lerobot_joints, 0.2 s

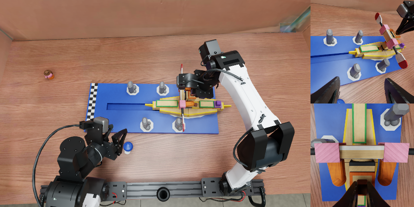R joints 13 106 96 -74 -15 -74, 347 -128 181, 5 26 -96, 100 -5 4, 13. L joints -9 27 39 -44 22 -11, 192 151 258, 73 -50 -47, -37 -86 34, 57. Camera 32 32 909, 36 -1 -93, -4 -100 0
{"right_j1.pos": 12.7, "right_j2.pos": 105.7, "right_j3.pos": 95.6, "right_j4.pos": -74.3, "right_j5.pos": -14.9, "right_j6.pos": -74.4, "right_grip.pos": 14, "left_j1.pos": -9.0, "left_j2.pos": 26.6, "left_j3.pos": 39.3, "left_j4.pos": -43.6, "left_j5.pos": 21.8, "left_j6.pos": -11.1, "left_grip.pos": 60}

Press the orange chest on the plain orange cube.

{"right_j1.pos": 13.2, "right_j2.pos": 105.4, "right_j3.pos": 93.2, "right_j4.pos": -73.3, "right_j5.pos": -14.2, "right_j6.pos": -73.8, "right_grip.pos": 0, "left_j1.pos": -9.0, "left_j2.pos": 26.6, "left_j3.pos": 39.3, "left_j4.pos": -43.6, "left_j5.pos": 21.8, "left_j6.pos": -11.1, "left_grip.pos": 61}
